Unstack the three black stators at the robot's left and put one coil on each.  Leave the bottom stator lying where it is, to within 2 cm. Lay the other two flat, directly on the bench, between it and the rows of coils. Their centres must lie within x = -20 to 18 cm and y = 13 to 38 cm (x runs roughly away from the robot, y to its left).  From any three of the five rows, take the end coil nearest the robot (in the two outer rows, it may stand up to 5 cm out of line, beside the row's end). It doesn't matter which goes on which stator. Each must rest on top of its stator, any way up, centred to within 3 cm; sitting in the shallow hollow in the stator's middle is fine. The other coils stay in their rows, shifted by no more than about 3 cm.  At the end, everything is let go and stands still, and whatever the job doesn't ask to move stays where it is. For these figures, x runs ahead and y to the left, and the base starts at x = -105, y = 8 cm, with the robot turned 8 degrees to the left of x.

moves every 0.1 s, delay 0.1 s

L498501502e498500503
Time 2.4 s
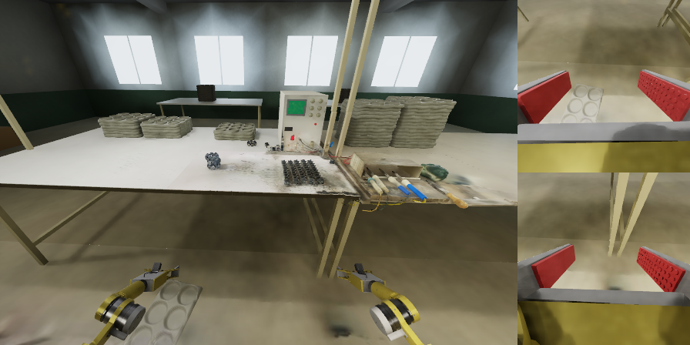C528 R610700385500565576600501499084e615646242 L397701383499565576600499503085e394646240 E500528

R503499502 L493501506497500501500e494499512
R503499502 L484501512495500503500e487497524
R502499501 L474498519493499505500e480493535
L461495522491498507500e474488545
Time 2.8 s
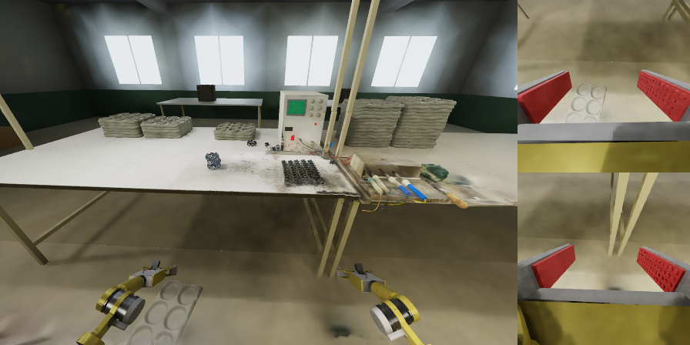C528 R610700386500565576600501499084e615646242 L391702386496569572600503503085e390645246 E500528

L448487525489497508500e469481552
L434478524487496508500e465473557
L422465521487493508500e462464558
L411451513487490508500e459454556
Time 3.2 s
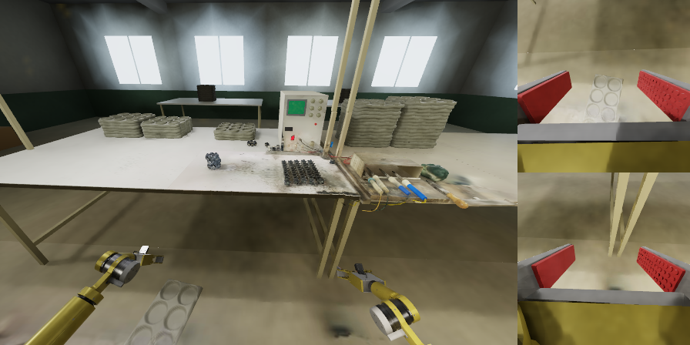C528 R610700385500565576600501499084e615646242 L366697394484581557599515507085e376635268 E500528

L405438501486488507500e458445552
L405426488485486505500e459436546
L409416475486484501500e460430537
L418409461488482498500e462427526
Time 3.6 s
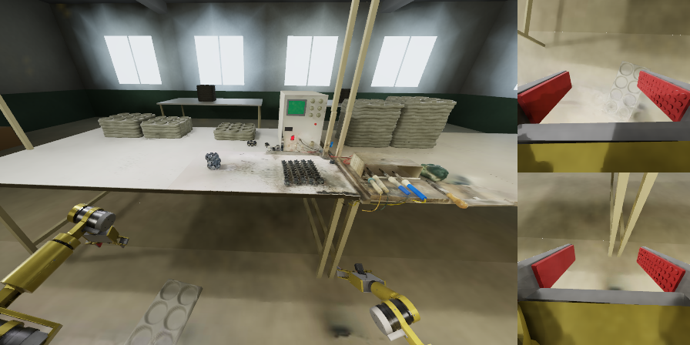C528 R610700385500565576600501499084e615646242 L326671390469589532595525520085e359612287 E500528

L431408449489482495500e464427515
L447412440490483491500e467429504
L462418435492484488500e471434495
L475427434495487487500e474442487
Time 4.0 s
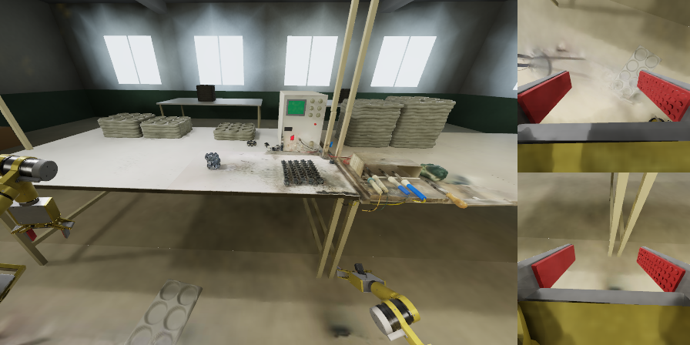C528 R610700385500565576600501499084e615646242 L300635366474596508590521540085e344582292 E500528

L487437438497489486500e478451482
L495448445497491486500e483458482
L500459455499494488500e487467484
L502471467500496491500e491479486
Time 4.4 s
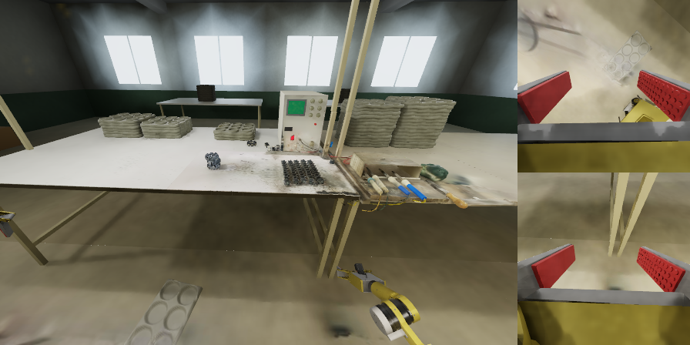C528 R610700385500565576600501499084e615646242 L295611340494600501585505552085e335562286 E500528

L502484481500498495500e495488492
L502493493e499495498
L501499499
hold
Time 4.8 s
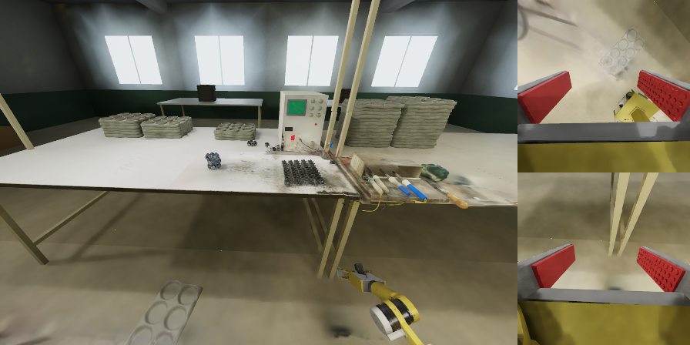C528 R610700385500565576600501499084e615646242 L296605333501600501584499554085e333557283 E500528

hold
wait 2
L501494500
L501488500
L501485501
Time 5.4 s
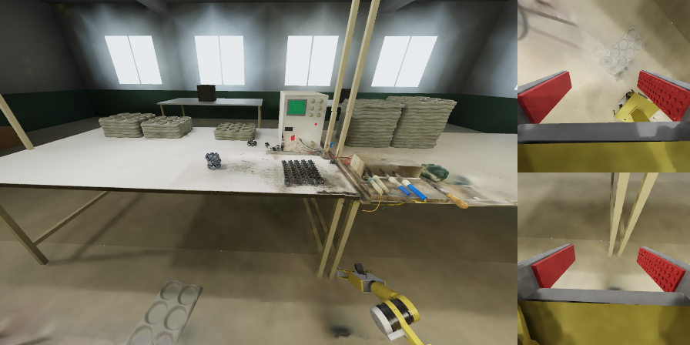C528 R610700385500565576600501499084e615646242 L296603333500600501584499554085e333556283 E500528

L501485501
L501484500
L500485500
L500488500
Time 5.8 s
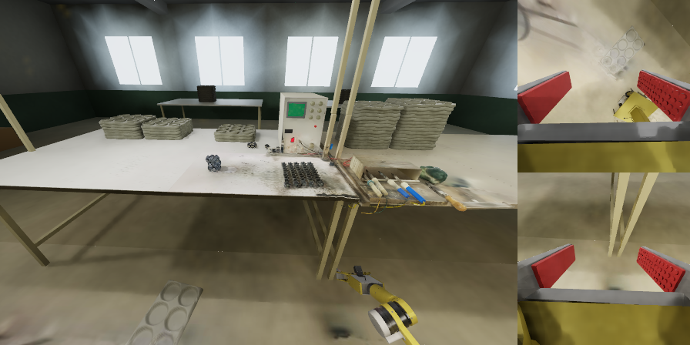C528 R607706384501565576600500498084e608648240 L292603337501600501585499553085e328556286 E500528

L501487500
L501486501
L501484500
L500485500
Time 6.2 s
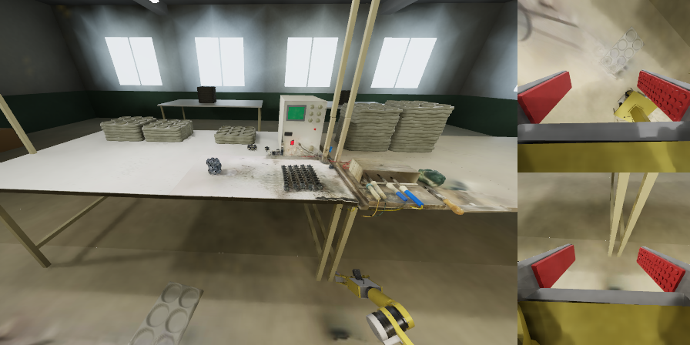C528 R608711384501565576600500499084e610647240 L293602334500600501585499553085e330555283 E500528

L500485501
L501484500
L501488500
L500488501
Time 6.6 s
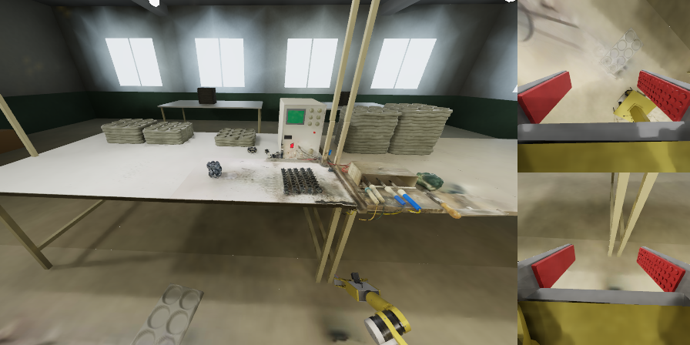C529 R603720381501565576600500498084e603650238 L288606332500600501585499553085e325559282 E500528

L500486500
L501484500499499500500
L501485500
L501484500
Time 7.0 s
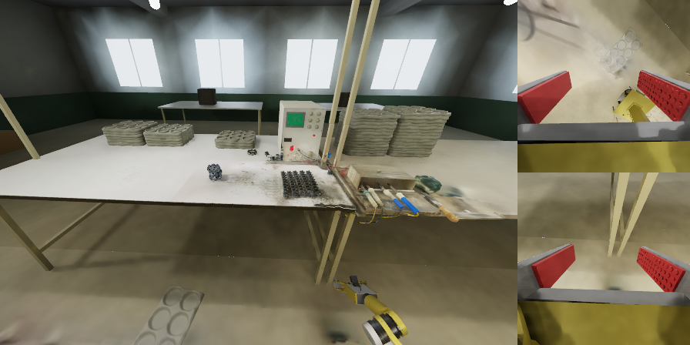C528 R609721384501565576600500498084e606646242 L294601337500600500585500553085e330554286 E500528

L500484500
L500488501
L501488501
L501486500
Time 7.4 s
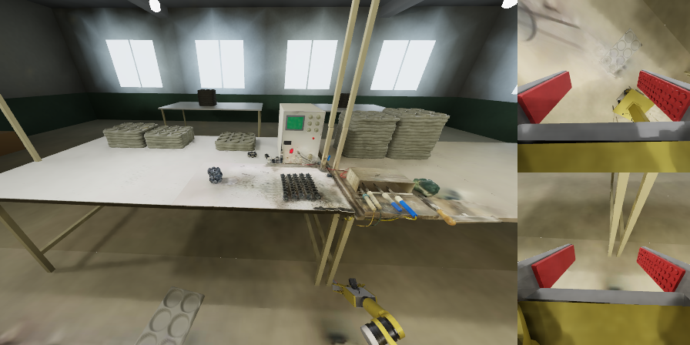C529 R605730382501565576600500498084e601649242 L290605332500600500584500554085e327557282 E500528

L501484500
L500485500
L500485500
L501484501
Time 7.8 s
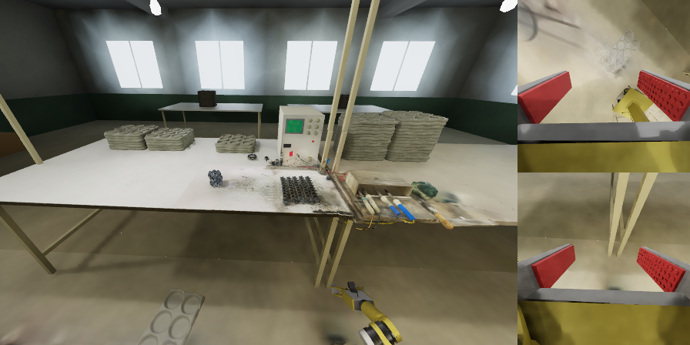C529 R609738380502565576600500498084e601651243 L294607333500600500585500553085e330560283 E500528

L501487501
L501494500
hold
hold
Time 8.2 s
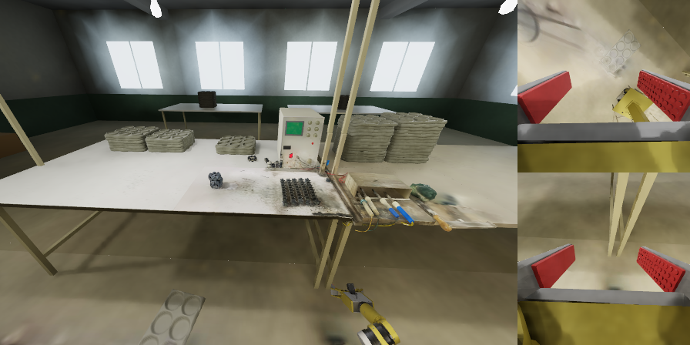C528 R607736384502565576600500497084e597646248 L292602339500600500585500553085e328555288 E500528

hold
B505499495
B510497491
B515496487
B518495485
B519494484
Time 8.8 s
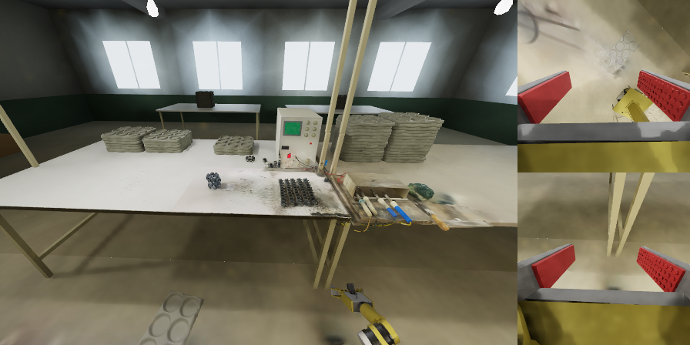C528 R609738382501565576600500498084e601648246 L295604335500600500584500554085e331557284 E500528

B519494484
B519494484
B519494484
B519494484
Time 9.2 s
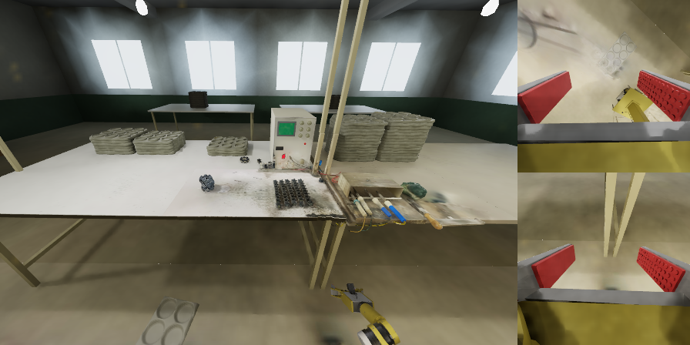C527 R607737383503565576600500496084e596646248 L291602340500600500585500552085e328555289 E500528

B519494484
B519494484
B519494484
B519494484
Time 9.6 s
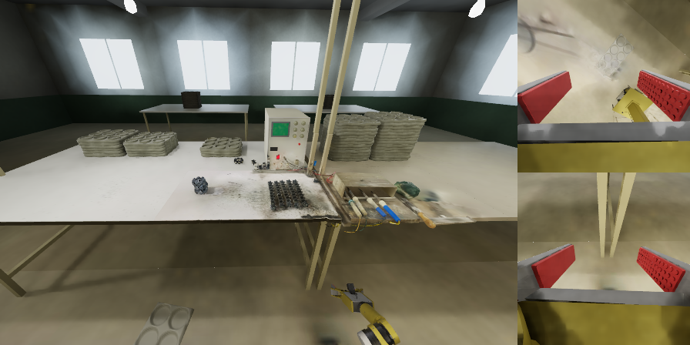C527 R607736386502565576600500497084e598646250 L292602340500600500585500553085e329555289 E500528

B519494484
B519494483
B518494484
B518494484
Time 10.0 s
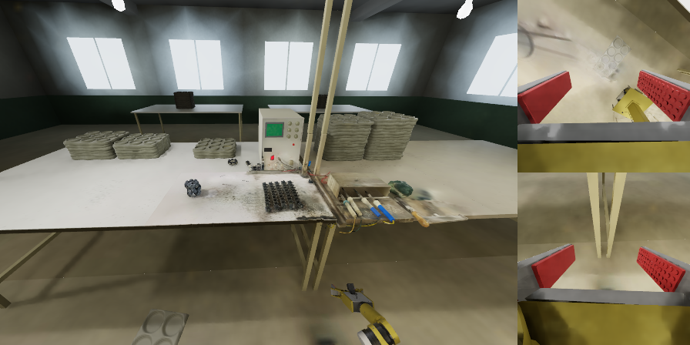C528 R609739384502565576600500498084e600648248 L294604337500600500585500553085e330557286 E500528

B518494484
B519494483
B519495483
B519495484
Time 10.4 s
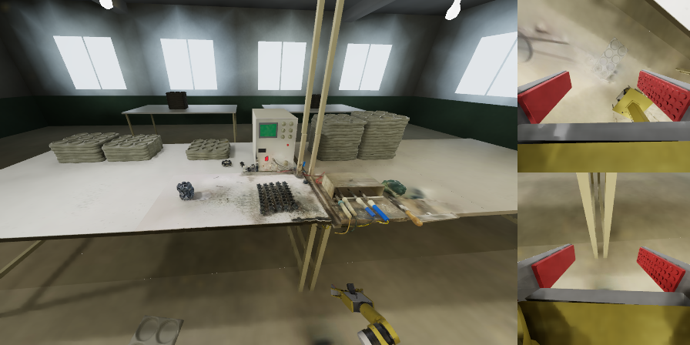C528 R607739382502565576600500497084e596649246 L291605337500600500585500553085e327558286 E500528

B519495484
B519494484
B519494484
B519494484
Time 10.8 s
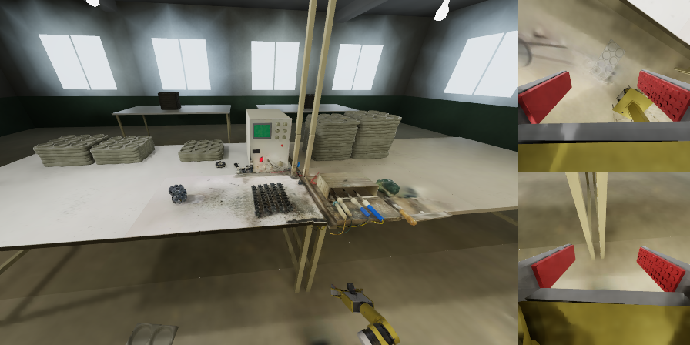C528 R608739382502565576600500498084e599649246 L293605335500600500585500553085e330558284 E500528

B519494484
B519494484
B519494484
B519494483
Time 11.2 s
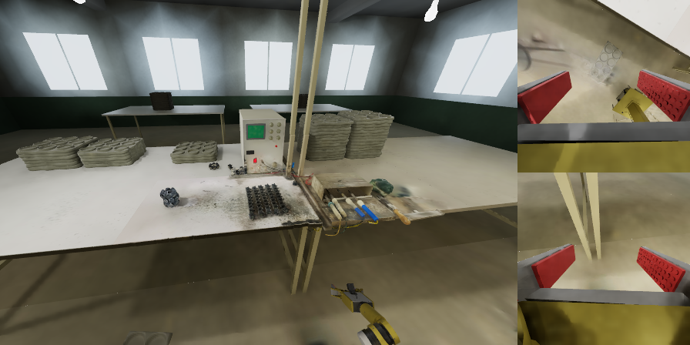C529 R609740381502565576600500498084e600650245 L294606334500600500585500553085e331559283 E500528

B519494483
B519495484
B519495484
B519495484
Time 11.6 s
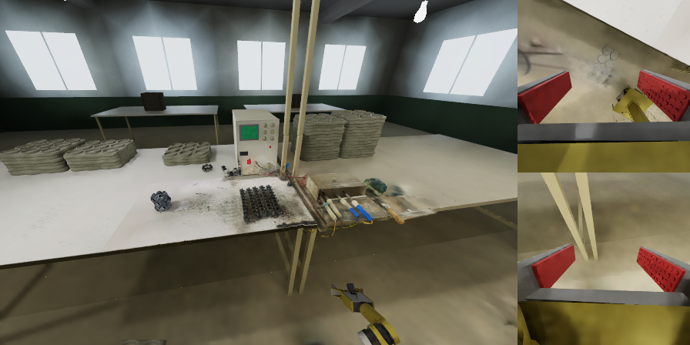C528 R608738384501565576600500498084e599648248 L293604337500600500584500554085e330557286 E500528

B519494484
B519494484
B519494484
B519494484
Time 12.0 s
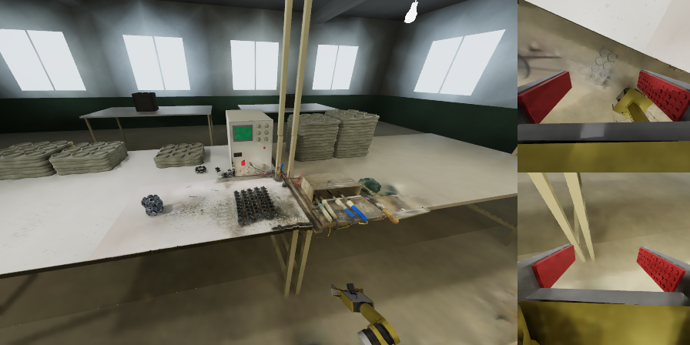C528 R606736384502565576600500497084e596646248 L291602338500600500585500553085e327555288 E500528

B519495484
B519495484
B519495484
B519494484
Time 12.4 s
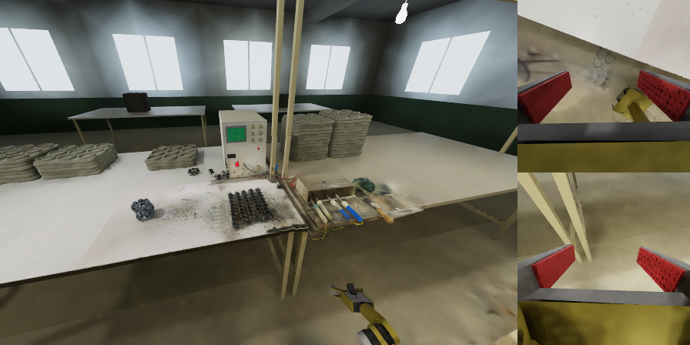C528 R610738384501565576600500498084e602647248 L295603335500600500584500554085e332556285 E500528

B519494483
B519494483
B519494484
B519495484
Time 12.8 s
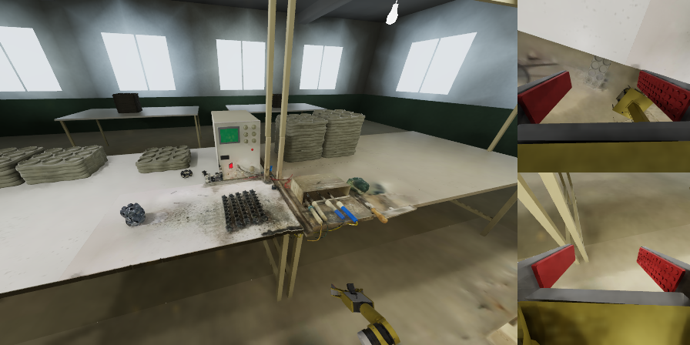C528 R608738384501565576600500498084e600647248 L293603336500600500584500554085e330556285 E500528

B519495484
B519495484
B519495483
B519494484
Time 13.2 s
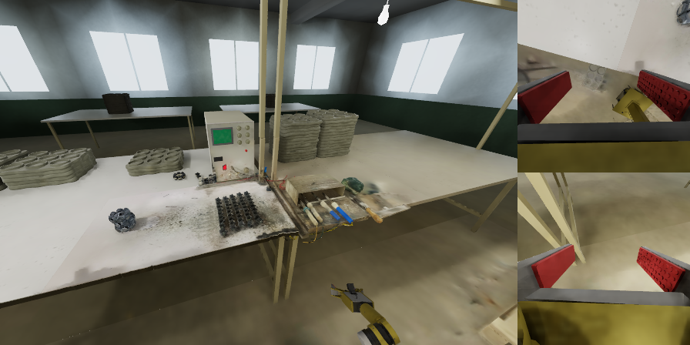C528 R608738383501565576600500498084e599648247 L293604335500600500584500554085e329557285 E500528

B520494484
B520494484
B520494484
B519495484
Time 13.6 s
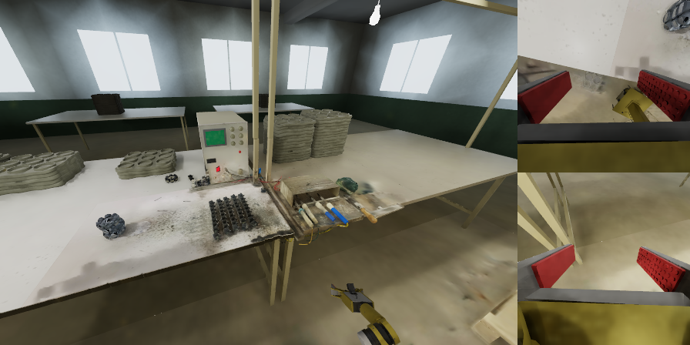C528 R609737385501565576600500498084e600647249 L294603337500600500584500554085e331556286 E500528

B519495483
B519495484
B519495484
B519494484
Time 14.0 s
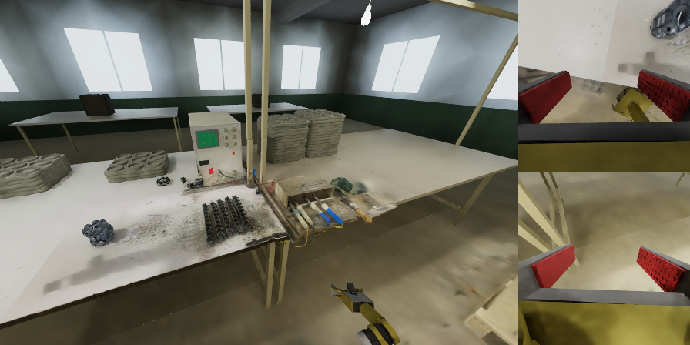C528 R608737384502565576600500497084e599647248 L293603338500600500585500553085e330556287 E500528

B519494484
B519494483
B519495483
B519495484
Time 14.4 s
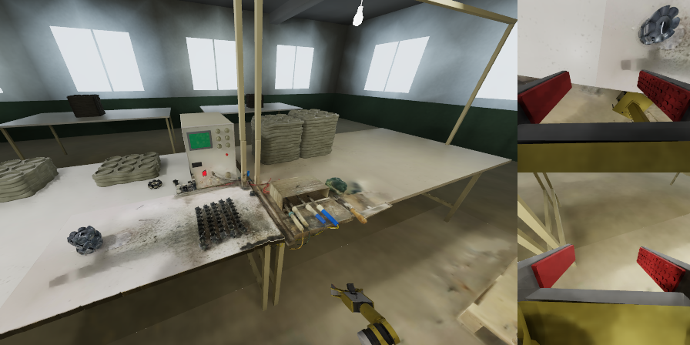C528 R609740384502565576600500497084e599650248 L294606338500600500585500553085e330559287 E500528

B519495484
B519495484
B519495484
B519495484
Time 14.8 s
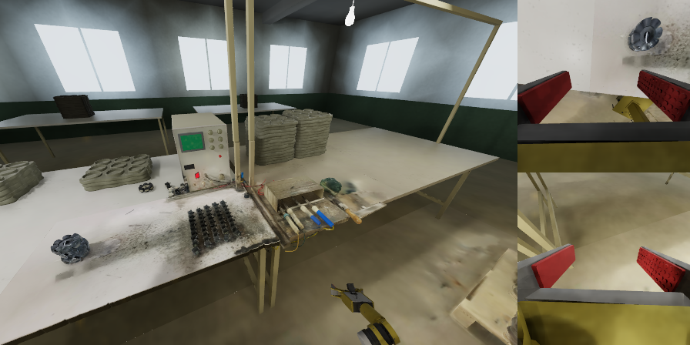C529 R606738382502565576600500497084e596648246 L291604337500600500585500553085e327557286 E500528

B519495484
B519495484
B519495484
B520495484
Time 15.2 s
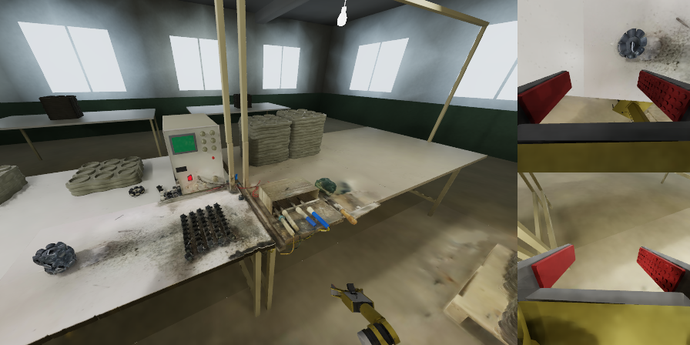C528 R611738383502565576600500497084e601647247 L296603338500600500585500553085e332556287 E500528

B520494484
B520494484
B519494484
B519495483
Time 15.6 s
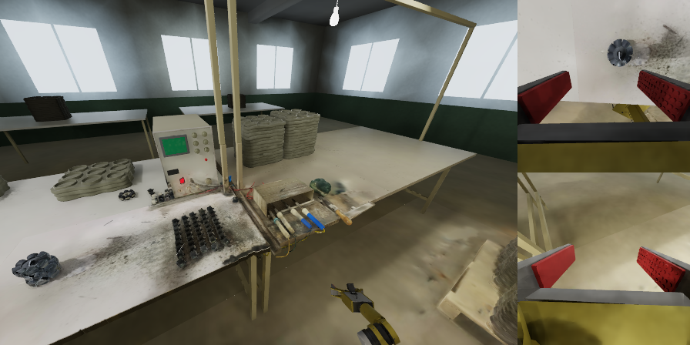C528 R606738387502565576600500497084e596648251 L290604342500600500585500553085e327557291 E500528

B519495483
B519495484
B514496488
B510498493
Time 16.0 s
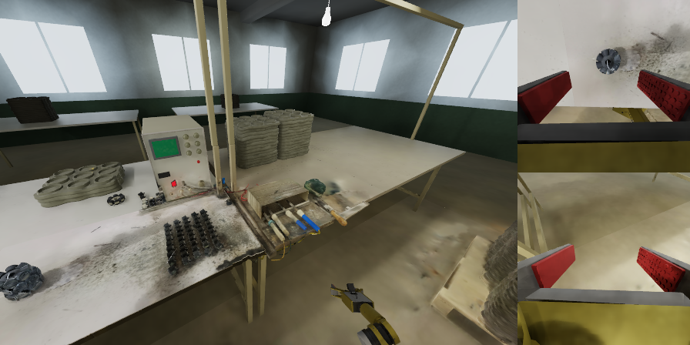C528 R608738380503565576600500496084e597648244 L293604339500600500586500552085e328557287 E500528

B505499496
hold
hold
hold
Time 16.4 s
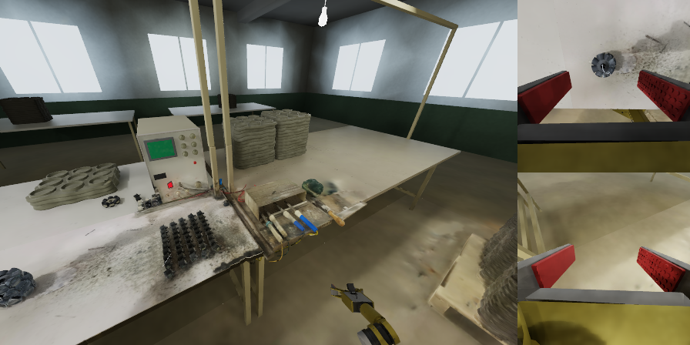C528 R608737382501565576600500498084e599647246 L293603334500600500584500554085e330556284 E503530

hold
E750560
E750560
E707524
E637502
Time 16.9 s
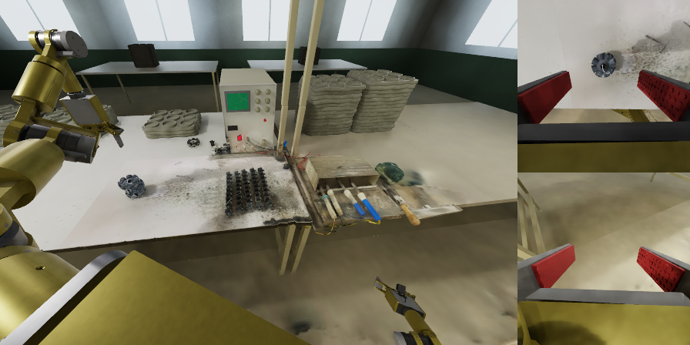C540 R655736326531565570591500459084e594646204 L346602404500600500599500517085e360555343 E526540

E565501
E516500
hold
hold
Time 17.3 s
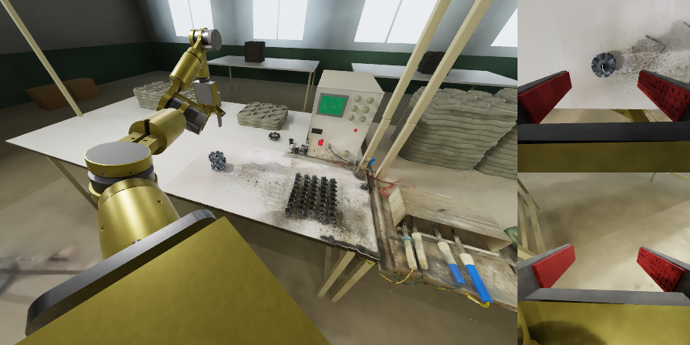C540 R680736247559565548563500422084e571646166 L441602457500600500595500470085e426555396 E550540

L501503500e500503500
L504512499500501500500e499512500
L506525497499502499500e498524500
L505535494499503499500e496533499
L504541492499503500500e492540497
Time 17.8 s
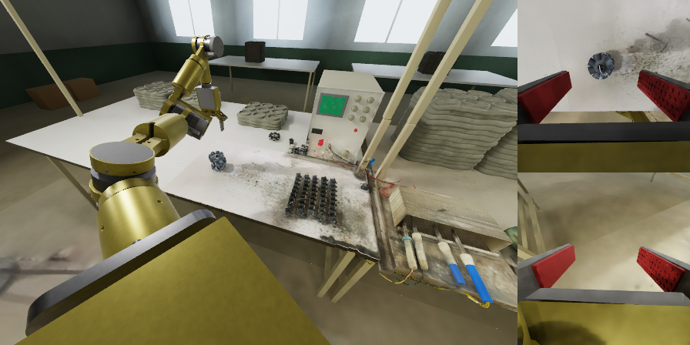C540 R680736247559565548563500422084e570646166 L443609456501600500595499468085e425562396 E550540

L499545489e489542494
L494544486499502500500e485543490
L489541485e482540488
L486535485501500501500e481536486
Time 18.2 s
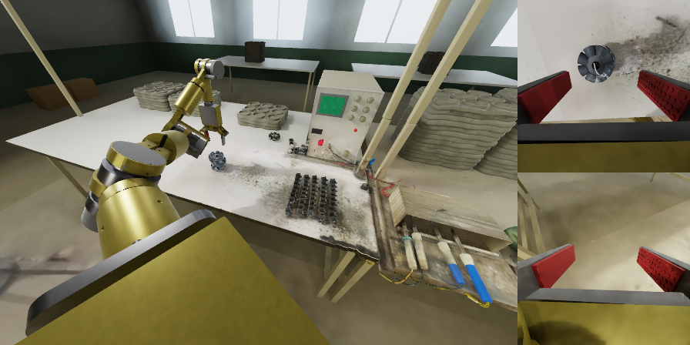C540 R680736247559565548563500422084e570646166 L443627451502600499594498465085e420579394 E550540

L485528486e482529486
L487520488e486520489
L492511493e491511493
L496504497e496504497
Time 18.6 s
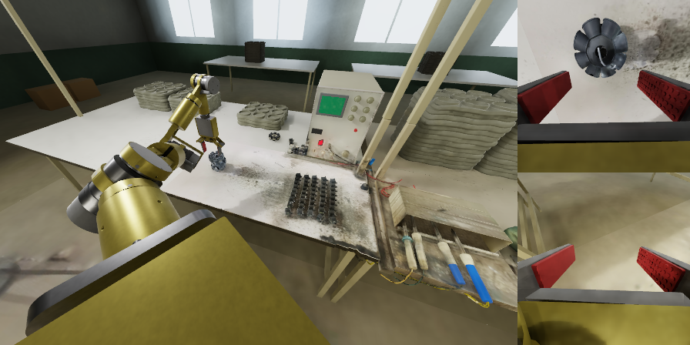C540 R680736247559565548563500422084e570646166 L437637446501600500594499465085e414590389 E550540

hold
hold
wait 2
L499505500501502501500
L497511499501504501500
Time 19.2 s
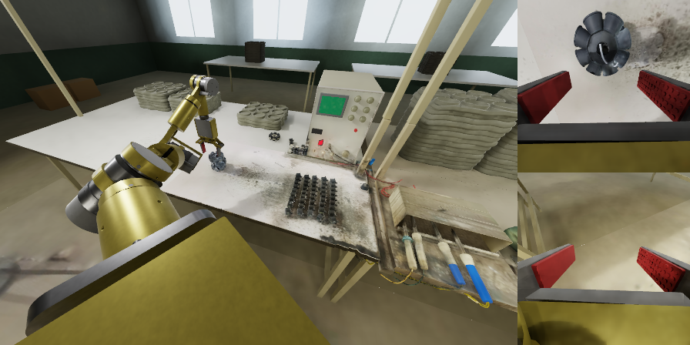C540 R680736247559565548563500422084e570646166 L437638446501600500593499464085e413591388 E550540

L497511499500504500500
L499512499
L500513500
L500514500
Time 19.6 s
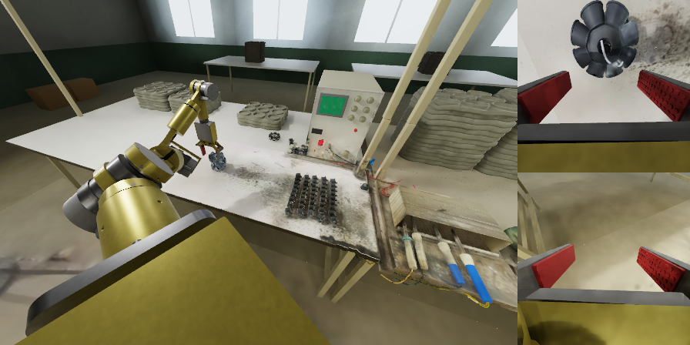C540 R680736247559565548563500422084e570646166 L436642446500600501592500461085e412594387 E550540

L499514499
L500509499
L501506501
L502506504
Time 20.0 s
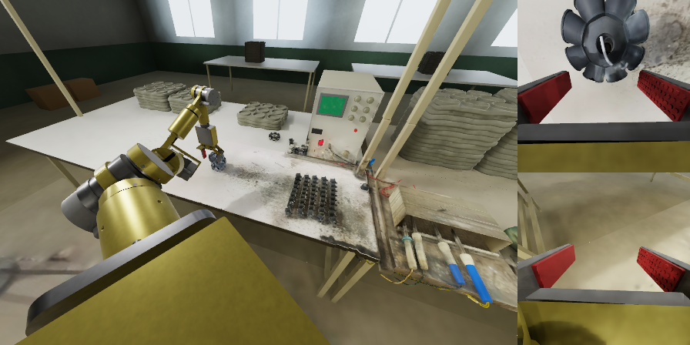C540 R680736247559565548563500422084e570646166 L436647446500600501592500461085e412596385 E550540

L502505506
L503502507
L502500505
L501499502500500500460
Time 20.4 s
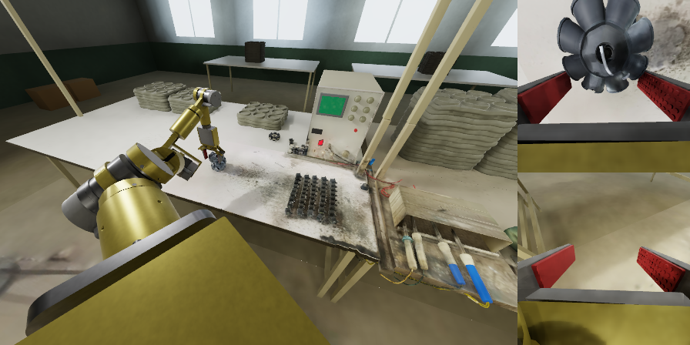C540 R680736247559565548563500422084e570646166 L437649448500600500592500461085e412596386 E550540

L500499500500500500460
L500500500500500500460
L500500500500500500460
L500500500500500500460
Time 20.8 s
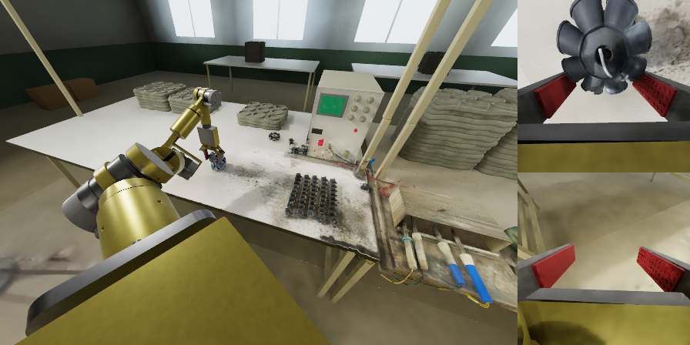C540 R680736247559565548563500422084e570646166 L437649448500600500592500461075e413595386 E550540

L500500500500500500460
L500494500
L500487500
L501485501
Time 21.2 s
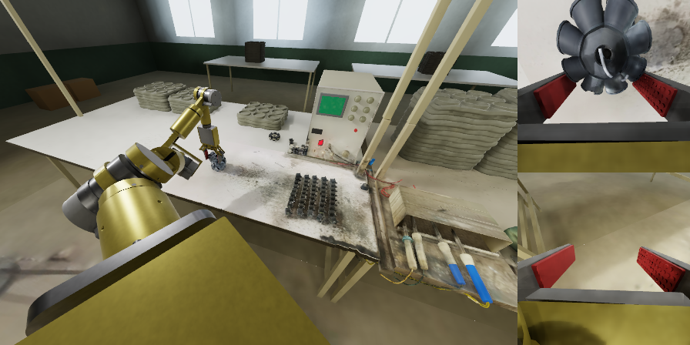C540 R680736247559565548563500422084e570646166 L437648448500600500592500461075e413595386 E550540

L501485501
L500485500
L500489501
L501495501
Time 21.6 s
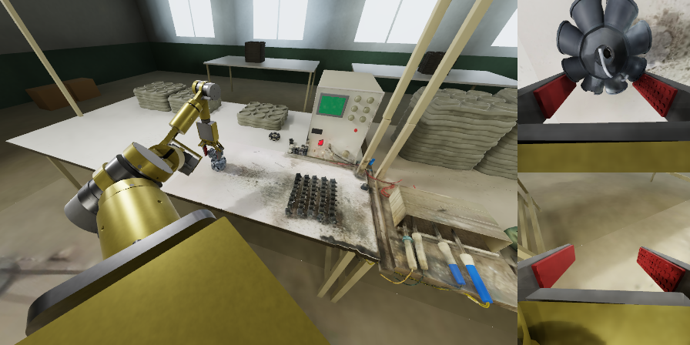C540 R680736247559565548563500422084e570646166 L437642448500600500592500461075e413592388 E550540

hold
hold
hold
L505500499500501501490e501500500
L521503498501502501490e506501502
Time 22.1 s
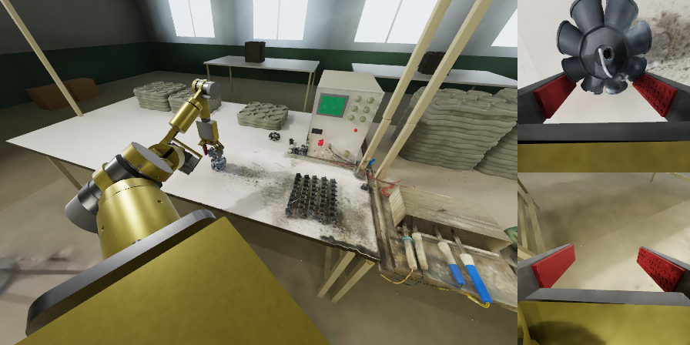C540 R680736247559565548563500422084e570646166 L437642448500600500592500461075e414591388 E550540

L542506494502503501490e511503503
L560510486502505501490e516503504
L574512477502507501490e520503505
L582515464501508501490e524503505
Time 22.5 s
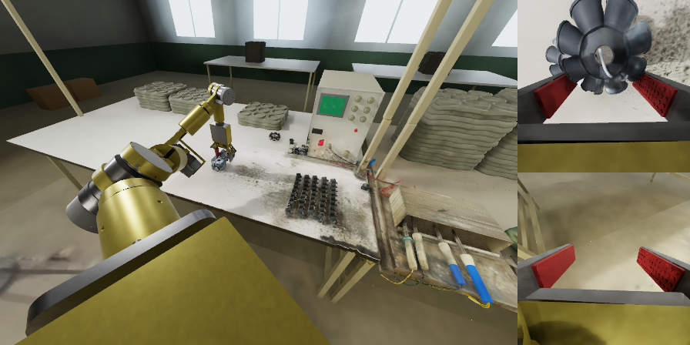C540 R680736247559565548563500422084e570646166 L457645444498600503590503457075e419592390 E550540

L583517451500510500490e526504504
L577517441499510499490e525505502
L565516436498509499490e524504502
L551513439498509499490e521503501
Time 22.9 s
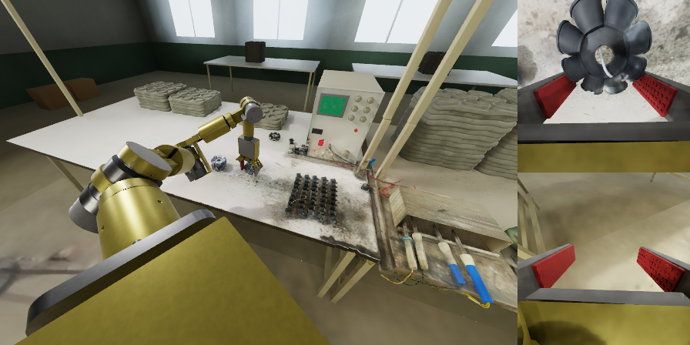C540 R680736247559565548563500422084e570646166 L491652423499600503584502446075e429593391 E550540

L536509450498507499490e516502500
L520505469498504499490e510500500
L507502488e504499500
L501500498
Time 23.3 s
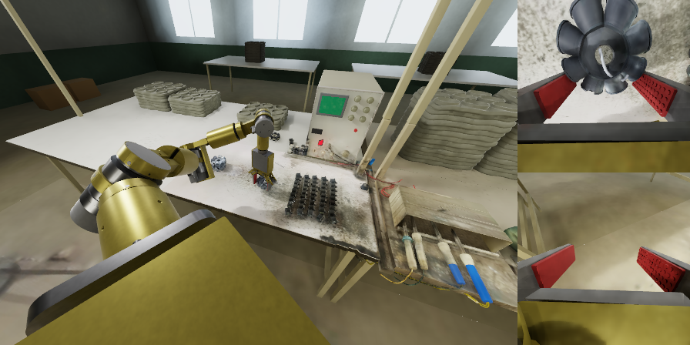C540 R680736247559565548563500422084e570646166 L504656405500600499579500439075e435594391 E550540

hold
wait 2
L500506500
L500512500
L499514500
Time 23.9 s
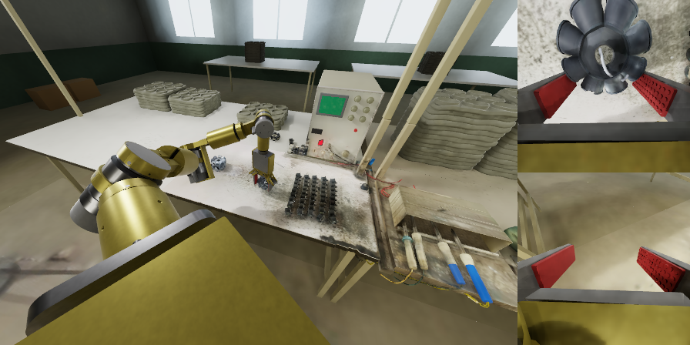C540 R680736247559565548563500422084e570646166 L505657405501600500579499439075e435595391 E550540

L499514500
L500510500
L500506500
L500505500
